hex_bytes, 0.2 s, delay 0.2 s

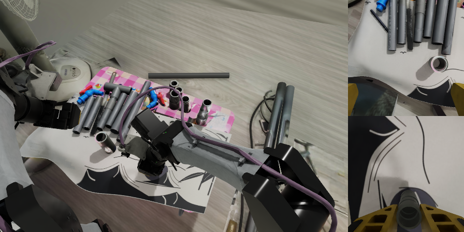R -82 641 258, -38 92 11, 29 0 96, 21. L -309 477 326, 5 89 46, 99 1 -14, 94. Camera 701, 0 83 56, 100 0 0

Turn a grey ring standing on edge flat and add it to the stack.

7F98018138087F27ECE37800800800800800800000
